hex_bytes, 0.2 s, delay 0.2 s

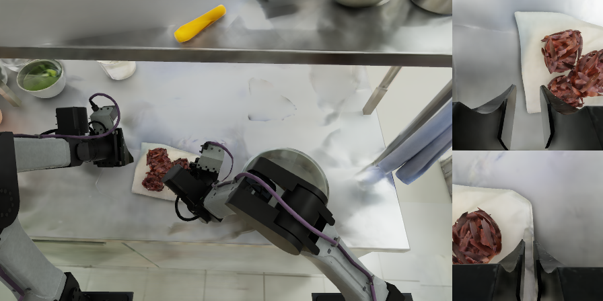R -86 822 363, -1 58 81, 96 24 -16, 9. L -297 762 393, 30 79 53, 95 -26 -15, 29. Camera 843, -1 88 48, 100 1 0

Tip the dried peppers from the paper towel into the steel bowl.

7FB801802805807807FFF800800800800800800AC0
